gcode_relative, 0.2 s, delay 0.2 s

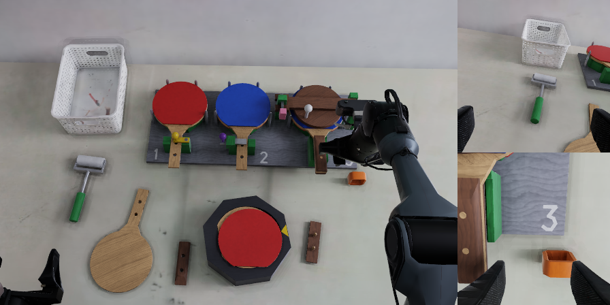R 442 -295 82, 13 0 -99, 3 -100 0, 52. L 175 313 169, 96 6 -29, 9 -99 11, 100. Camera -2 -50 946, 46 2 -89, 4 -100 0

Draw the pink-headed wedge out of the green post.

T1 G91 G1 X13.1 Y25.1 Z6.7 A0.5 B-3.4 C0.3 S53.9
